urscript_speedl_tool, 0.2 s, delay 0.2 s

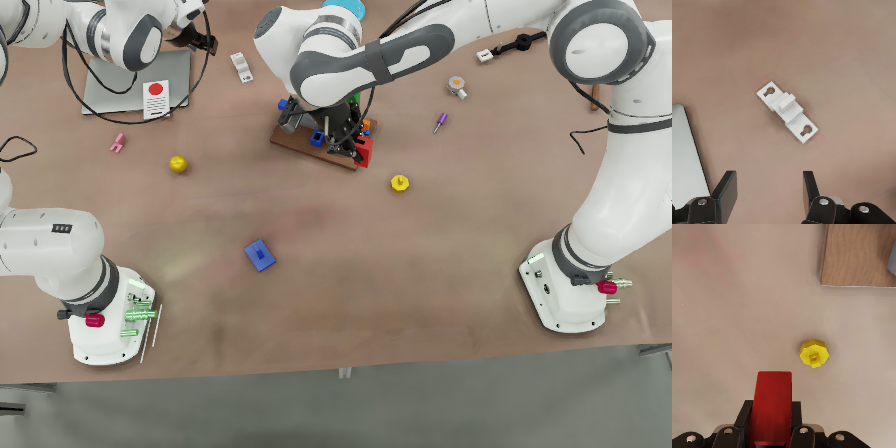R 45 865 568, 48 86 -16, 33 -1 94, 29. L -346 868 880, 16 88 44, 95 -1 -32, 50. Camera 1057, -1 91 41, 100 1 0

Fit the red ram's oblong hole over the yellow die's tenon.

speedl(in_tool([-0.058, 0.097, 0.073, 0.68, -0.01, 1.17]), a=5) # right
rq_move(255) # right
speedl(in_tool([-0.005, -0.003, 0.002, 0.00, -0.01, 0.00]), a=5) # left
rq_move(110) # left
